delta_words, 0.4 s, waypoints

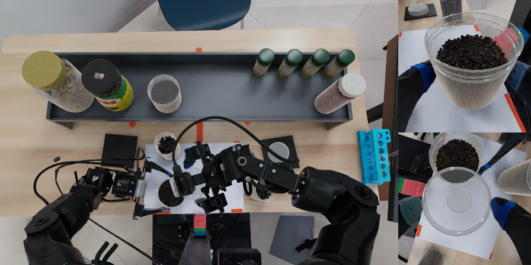R -24 697 16, -48 86 -17, -32 1 95, 79. L -84 778 -8, 96 22 -17, -17 0 -99, 77. Camera 848, -1 98 20, 100 1 0

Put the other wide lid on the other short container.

R left 9 down 5 near 7 ccw 4 close 15 L right 8 down 1 away 1 cw 4 close 15
